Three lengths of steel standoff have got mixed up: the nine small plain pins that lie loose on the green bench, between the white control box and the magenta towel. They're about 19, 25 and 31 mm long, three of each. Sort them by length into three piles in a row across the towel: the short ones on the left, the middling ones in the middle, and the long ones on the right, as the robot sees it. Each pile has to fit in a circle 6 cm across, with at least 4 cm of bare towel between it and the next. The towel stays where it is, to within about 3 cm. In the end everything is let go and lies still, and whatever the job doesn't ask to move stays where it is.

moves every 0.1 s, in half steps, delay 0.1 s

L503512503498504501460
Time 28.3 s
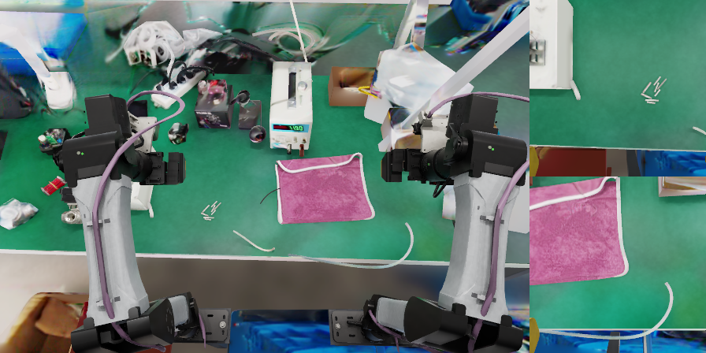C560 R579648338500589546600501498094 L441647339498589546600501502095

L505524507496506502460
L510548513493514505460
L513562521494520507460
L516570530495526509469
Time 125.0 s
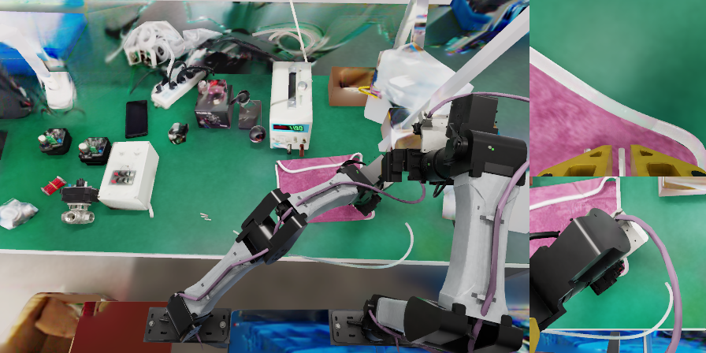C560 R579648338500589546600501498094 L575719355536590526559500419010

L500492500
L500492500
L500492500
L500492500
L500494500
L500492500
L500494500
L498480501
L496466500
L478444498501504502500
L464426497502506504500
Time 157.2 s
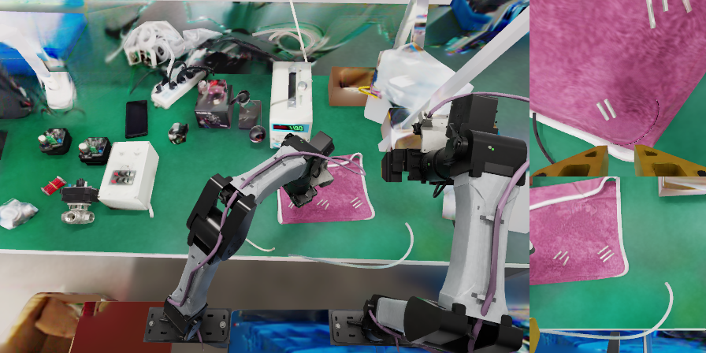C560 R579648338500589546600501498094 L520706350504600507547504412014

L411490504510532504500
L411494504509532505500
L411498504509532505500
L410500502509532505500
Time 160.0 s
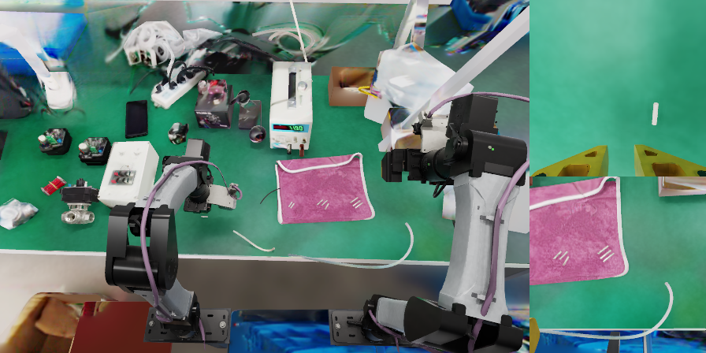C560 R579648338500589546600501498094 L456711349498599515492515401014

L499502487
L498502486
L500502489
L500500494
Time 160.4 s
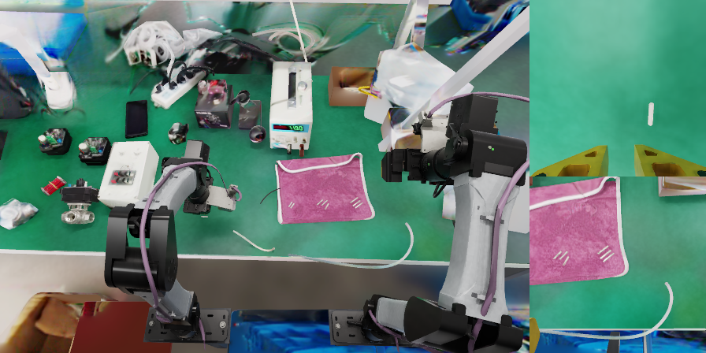C560 R579648338500589546600501498094 L456711347499599515492515401014

hold
hold
hold
hold
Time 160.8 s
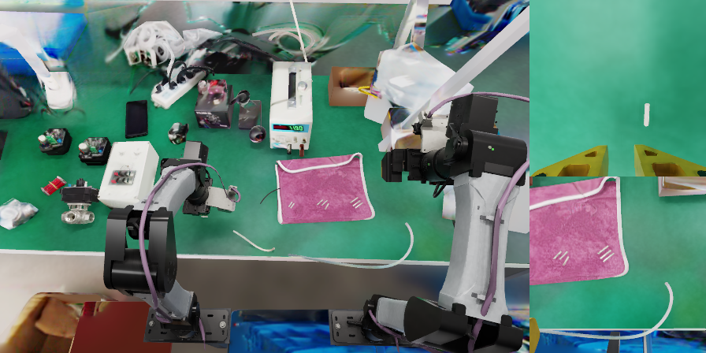C560 R579648338500589546600501498094 L456711347500599515491514401014

hold
L496520495493500499500
L492540490485498500500
L491558484477498501500
L493574477470500501500
L497564477475500502500
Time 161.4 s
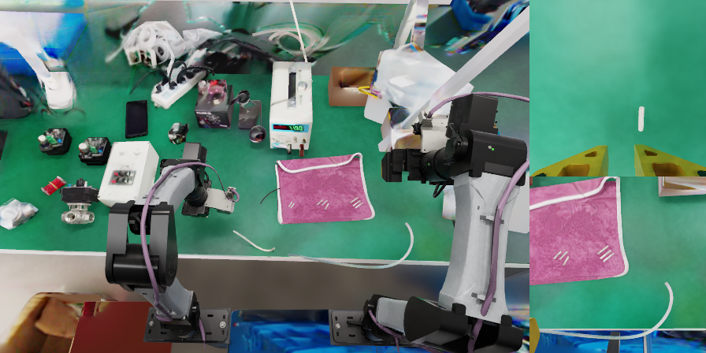C560 R579648338500589546600501498094 L455717346500600507492507401014

L498546484481500501500
L500530489487500501500
L501524491489500500500
L499520492491500499500
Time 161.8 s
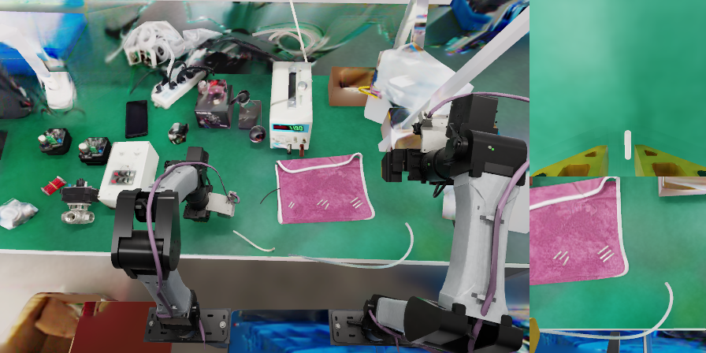C560 R579648338500589546600501498094 L455721345499600502492502400014

L499516492491500499500
L500516494492500501500
L500516494492500501500
L501516493492500501500
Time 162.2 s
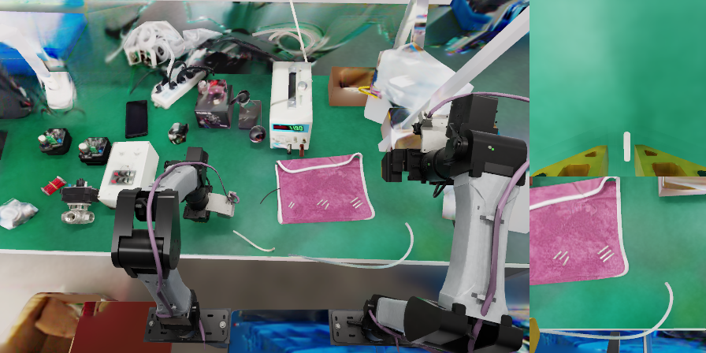C560 R579648338500589546600501498094 L455722344500600502492502400014

L500512494494500500500
L501506497
L501506497
L501506497496500502485
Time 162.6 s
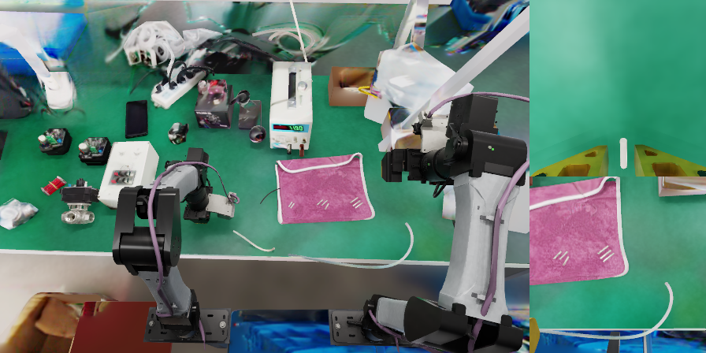C560 R579648338500589546600501498094 L455722344500600500492500400014

L501506497498500501485
L499506492
L498506490
L499506492
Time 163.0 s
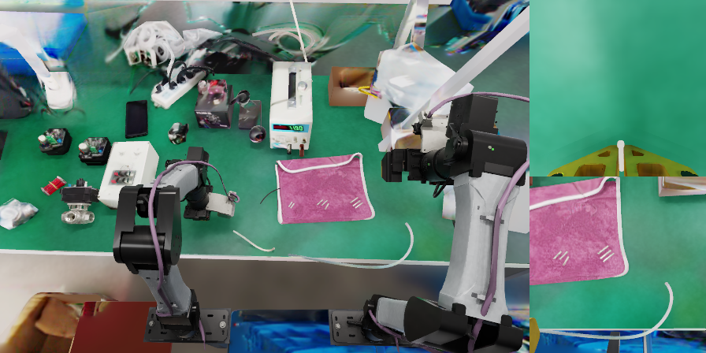C560 R579648338500589546600501498094 L455722345500600501492500400002

L501506491
L500496496500500500498
L500486500504500500498
L500468506513500499498
L501450513519500499498
L500434517526500500498
L502418525532500500498
L500432522526500500498
L499454513517500500498
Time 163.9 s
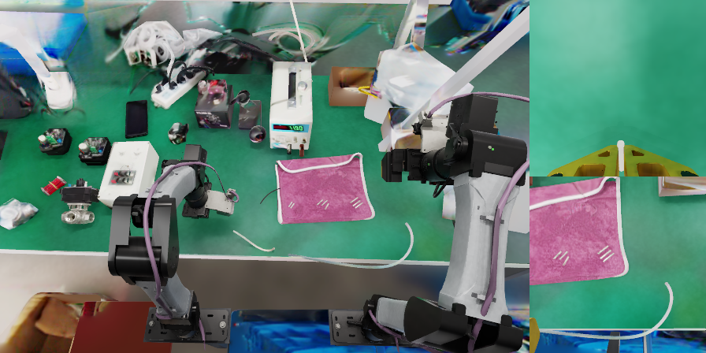C560 R579648338500589546600501498094 L455715347500599510492510401002

L499472509511500500498
L499476507509500501498
L500476506509500501498
L499478507509500501498
L499478507509500501498
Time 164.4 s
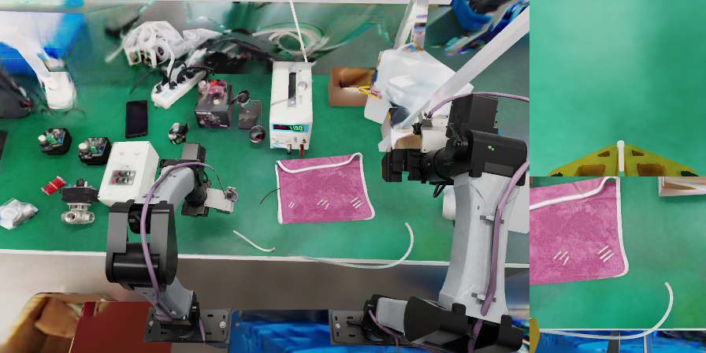C560 R579648338500589546600501498094 L455714347500599512492512401002

L498482505506500500498
L500490504
hold
hold
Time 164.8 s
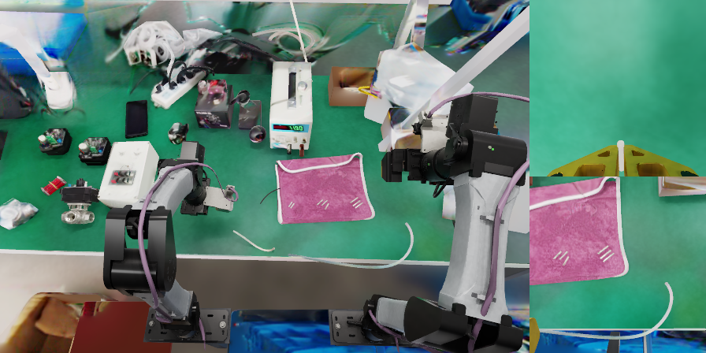C560 R579648338500589546600501498094 L455712347500599514492514401002

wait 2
L517498504500496500498
L532496504500492500498
L556492505497482499498
L570492508497472499498
L577494508495462498498
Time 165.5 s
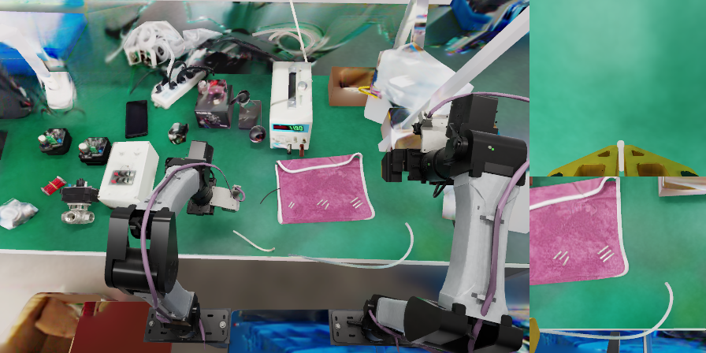C560 R579648338500589546600501498094 L462710347500599514495514401002

L575500504493454499498
L574506500488450498498
L574506500489448500498
L574506502489448500498
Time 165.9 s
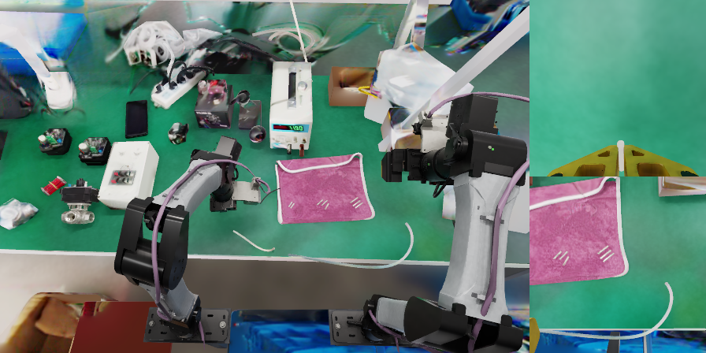C560 R579648338500589546600501498094 L478708349500599511514511402002

L576506502489448500498
L576508502491446499498
L575510500491446499498
L575514500489448500498
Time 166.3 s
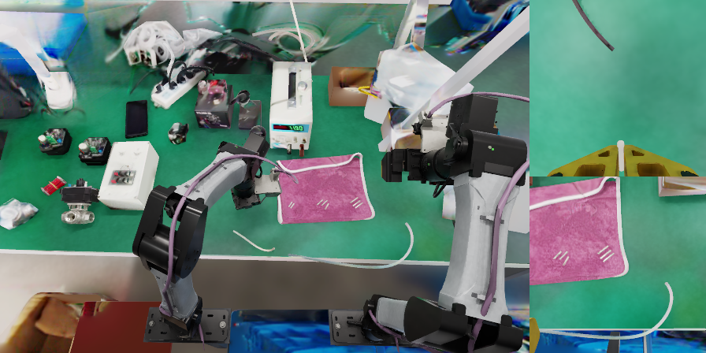C560 R579648338500589546600501498094 L490708349499600509531509405002

L575516500489448500498
L576518502489448500498
L577522499489448500498
L579526498489448500498
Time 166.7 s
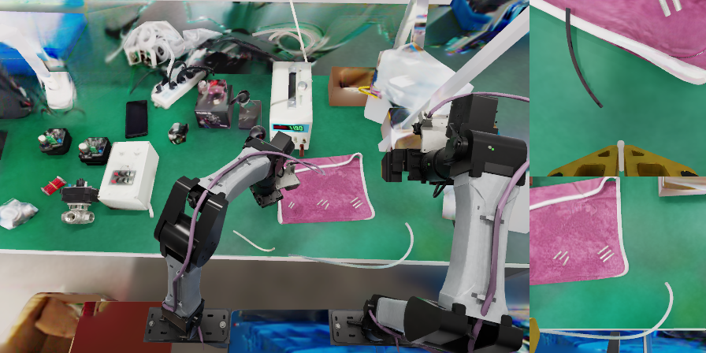C560 R579648338500589546600501498094 L503708351499600506550506413002

L578530496489450500498
L571536495489454500498
L561538495489460500498
L548536496492466501498
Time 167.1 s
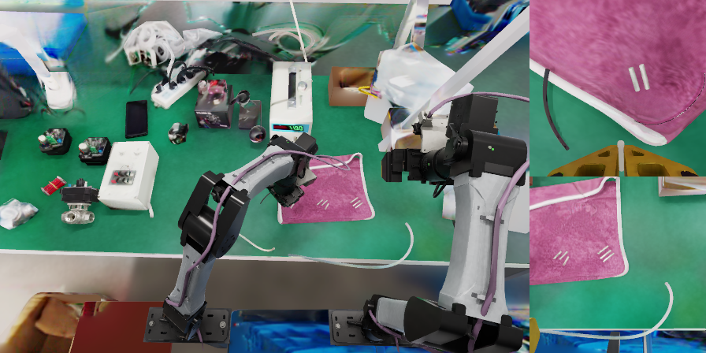C560 R579648338500589546600501498094 L515711351499600503565503424002

L535538496492472501498
L529536497494478502498
L523536499494482502498
L520534501494486502498
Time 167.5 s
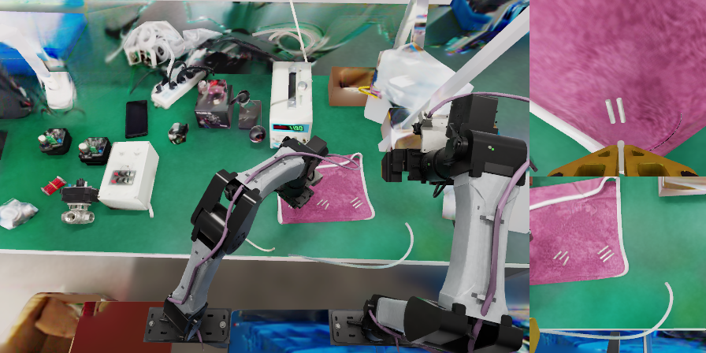C560 R579648338500589546600501498094 L520715351499600501572501431002

L517532500496488502498
L513532499496492502498
L513534499496494502498
L513538499497494503498
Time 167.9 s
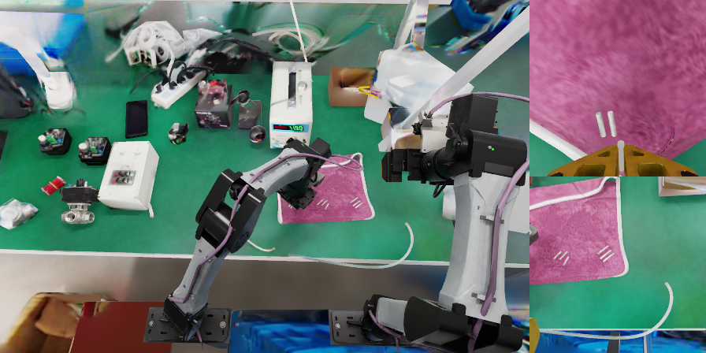C560 R579648338500589546600501498094 L522716350499600500575501433002

L511536500497494503498
L510530503
L509522505
L509518507
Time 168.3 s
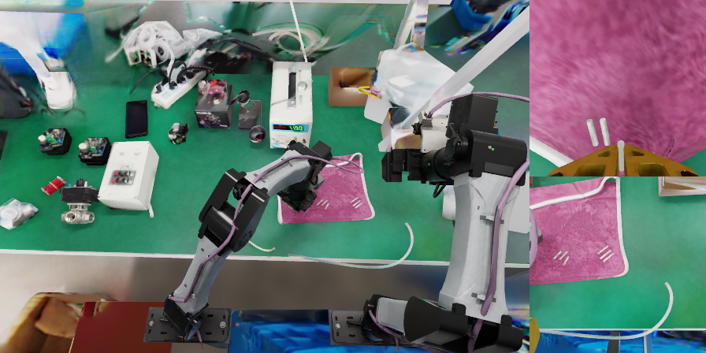C560 R579648338500589546600501498094 L522719350498600498575501434002

L509518505
L509518505500498500514
L505518502500498500508
L503512501500498500506
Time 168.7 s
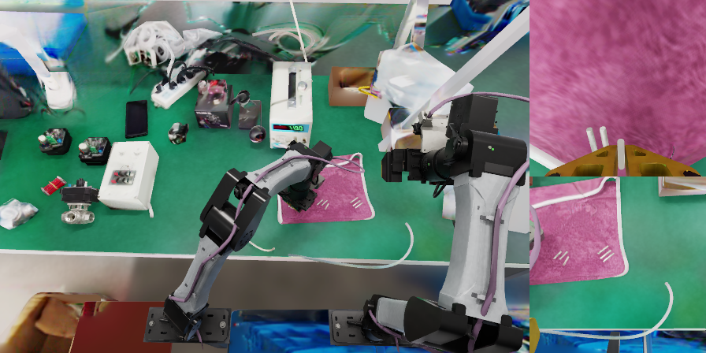C560 R579648338500589546600501498094 L523721350498600499576501435011

L503506501
hold
hold
hold
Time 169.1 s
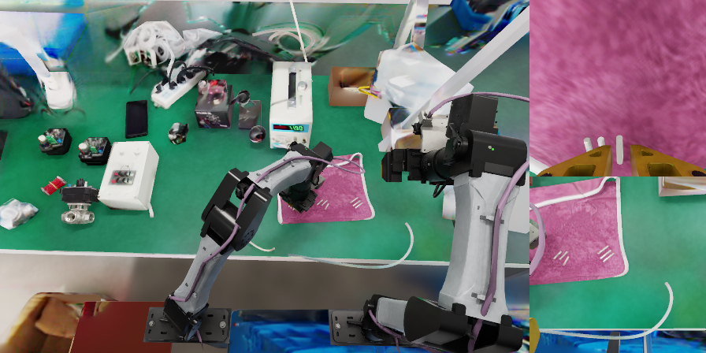C560 R579648338500589546600501498094 L523721351499600499576501435010

L497502497
L497502497
L497502497
L497502497
L497502497
L497502497
L497502497
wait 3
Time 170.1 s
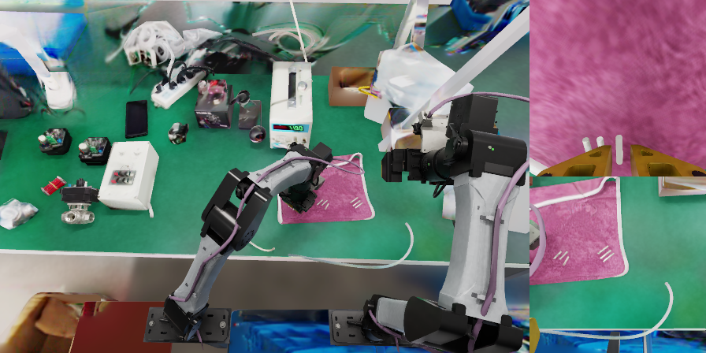C560 R579648338500589546600501498094 L523721350498600499576501435010

hold
L500486500
L500474500
L496452500
L494428500
L486408497504502498530
L478392494505502496530
L462386487505502496516
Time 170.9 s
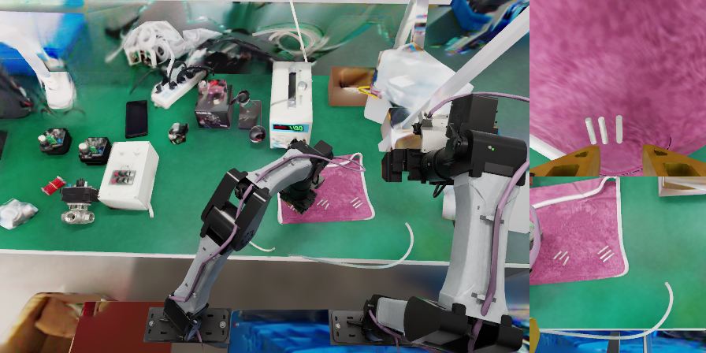C560 R579648338500589546600501498094 L521716349496600497576501435039

L453386485507502495500
L439402482505500496500
L425422474
L423442471
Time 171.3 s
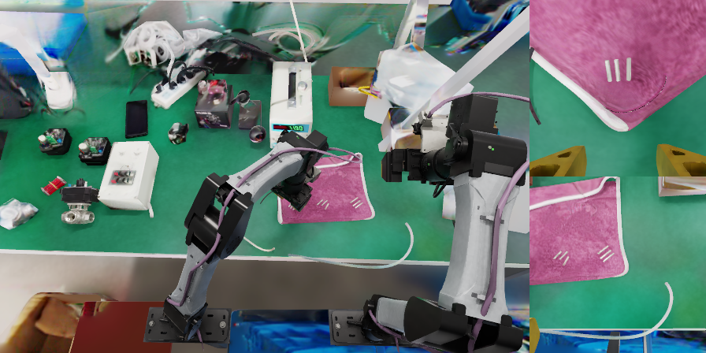C560 R579648338500589546600501498094 L515703346498600499577501436039

L432452471
L446458479
L465464488503504497500
L470466490505504496500
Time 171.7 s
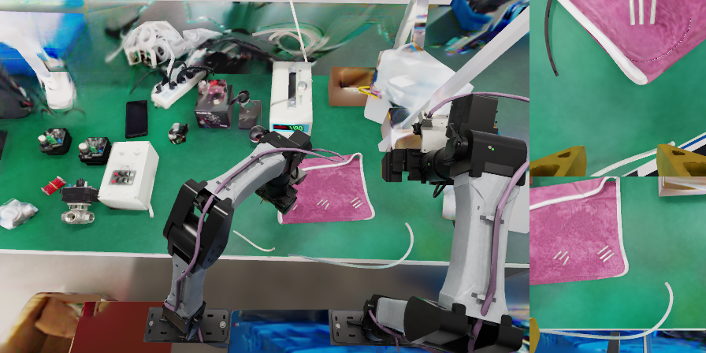C560 R579648338500589546600501498094 L506699342497600497577500436039

L471470492505504496500
L470470490505504496500
L474468495507502495500
L479468496507502495500
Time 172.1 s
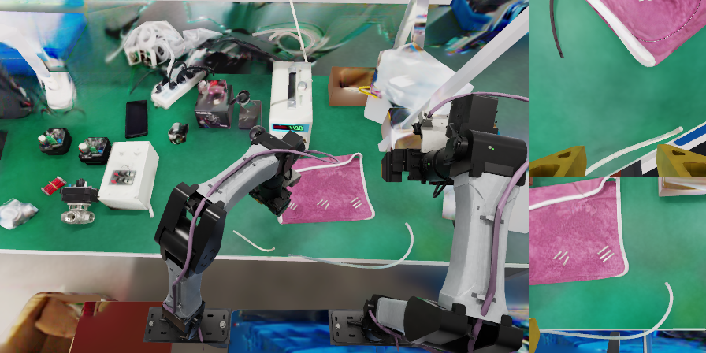C560 R579648338500589546600501498094 L502699340497600497577500436039

L479470496505502496500
L479470496505502496500
L480472497505502496500
L483474496505502496500
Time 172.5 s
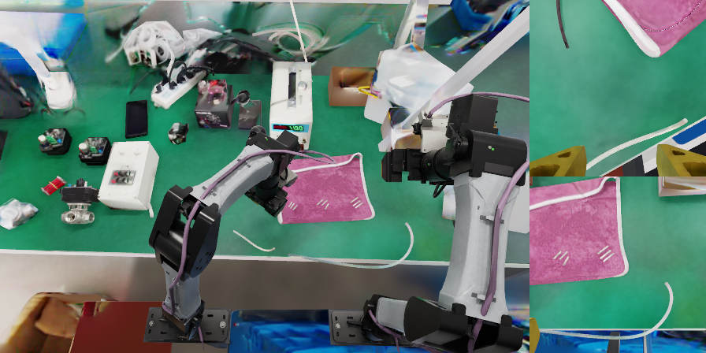C560 R579648338500589546600501498094 L500698340497600497577500436039

L488474498505502496500
L491476499505502496500
L494476500506502498500
L494476500506502498500
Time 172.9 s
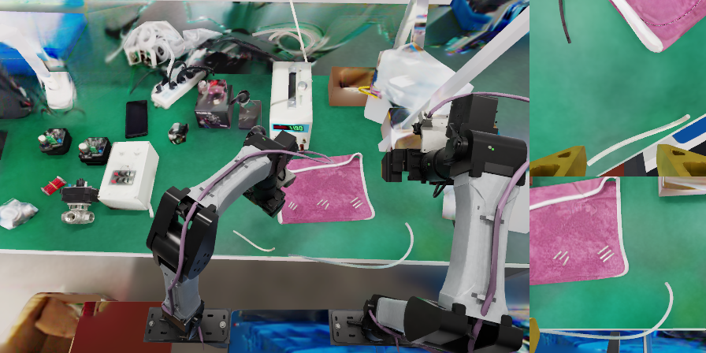C560 R579648338500589546600501498094 L499698339497600497576500435039

L494476500505502496500
L494478500
L494486500
L497494499
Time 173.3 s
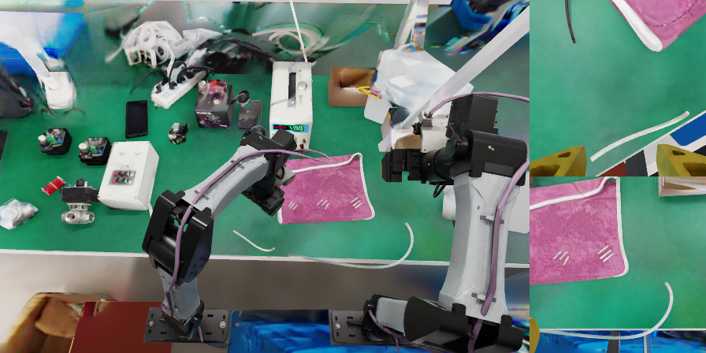C560 R579648338500589546600501498094 L498694340499600500576500435039

hold
hold
hold
hold
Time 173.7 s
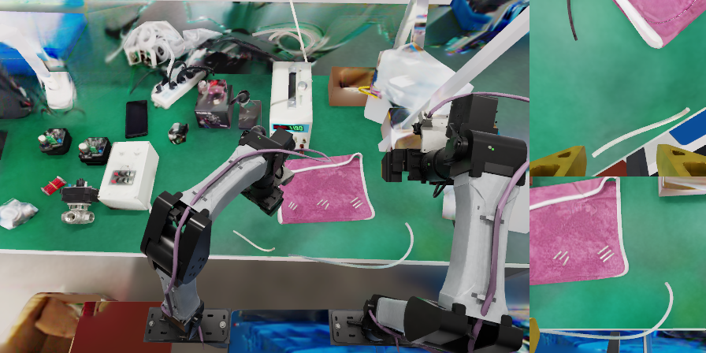C560 R579648338500589546600501498094 L498694339499600499576500435039

hold
hold
hold
hold
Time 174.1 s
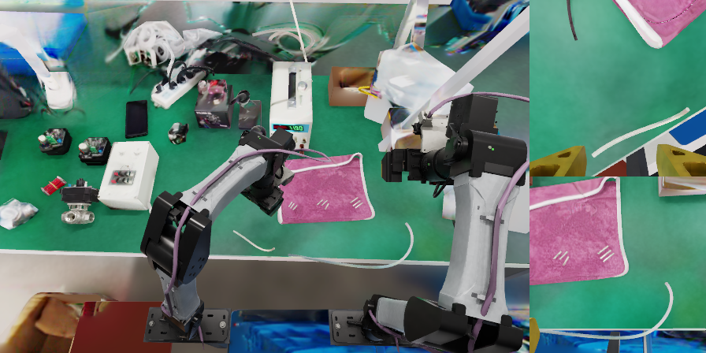C560 R579648338500589546600501498094 L498694339499600499576500435039

hold
hold
hold
hold
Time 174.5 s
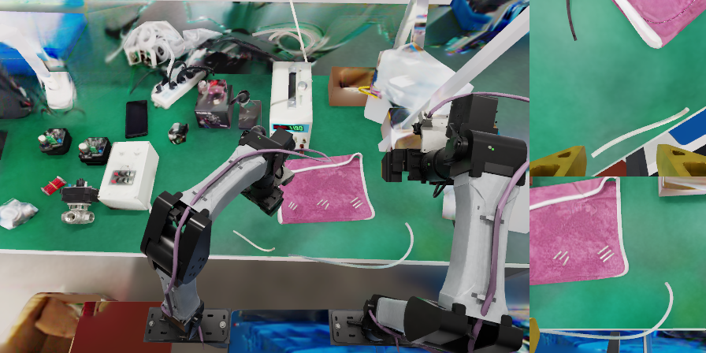C560 R579648338500589546600501498094 L498694339499600499576500435039

hold
hold
hold
hold
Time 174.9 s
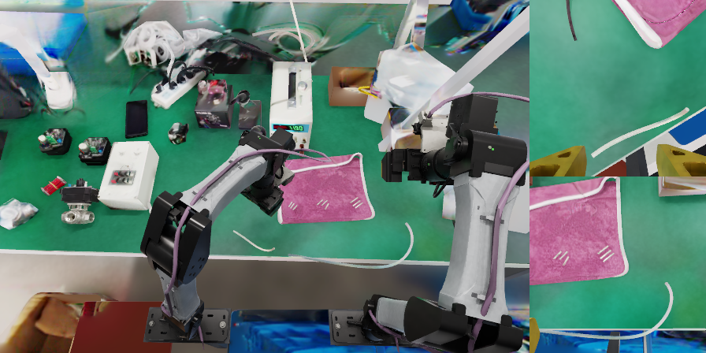C560 R579648338500589546600501498094 L498694339499600499576500435039

done
